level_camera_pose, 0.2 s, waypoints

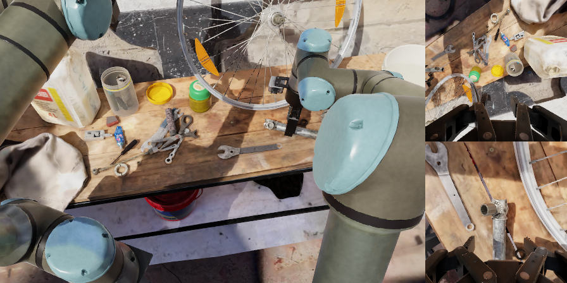R 240 803 628, 0 100 -1, 28 1 96, 88. L -237 433 622, 15 89 42, -94 0 35, 46. Camera 844, 0 82 57, 100 0 0
R560701407500600499528501596088 L441608405515589542406500535046

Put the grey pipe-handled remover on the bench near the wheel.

R569676398500600500527500596087 L440608405515589542406500535046
